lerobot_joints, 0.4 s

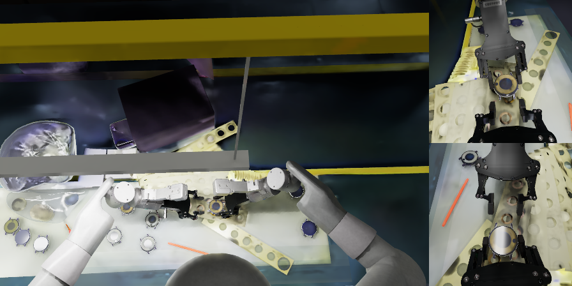R joints 32 39 -54 -97 11 25 59, 344 -13 72, -6 69 -72, 100 8 -1, 47. L joints -22 45 45 -92 -20 7 -59, 346 53 81, -2 -84 -54, -100 2 0, 39. Camera 79 12 1181, 40 -2 -92, -5 -100 0
{"right_j1.pos": 32.2, "right_j2.pos": 39.4, "right_j3.pos": -54.4, "right_j4.pos": -97.3, "right_j5.pos": 11.3, "right_j6.pos": 25.1, "right_j7.pos": 58.7, "right_grip.pos": 67, "left_j1.pos": -21.8, "left_j2.pos": 44.8, "left_j3.pos": 44.6, "left_j4.pos": -92.1, "left_j5.pos": -19.9, "left_j6.pos": 6.8, "left_j7.pos": -58.5, "left_grip.pos": 55}

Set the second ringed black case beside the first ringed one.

{"right_j1.pos": 32.2, "right_j2.pos": 39.5, "right_j3.pos": -54.3, "right_j4.pos": -97.4, "right_j5.pos": 11.3, "right_j6.pos": 25.1, "right_j7.pos": 58.7, "right_grip.pos": 58, "left_j1.pos": -21.8, "left_j2.pos": 43.1, "left_j3.pos": 45.7, "left_j4.pos": -91.2, "left_j5.pos": -18.9, "left_j6.pos": 6.8, "left_j7.pos": -57.4, "left_grip.pos": 55}
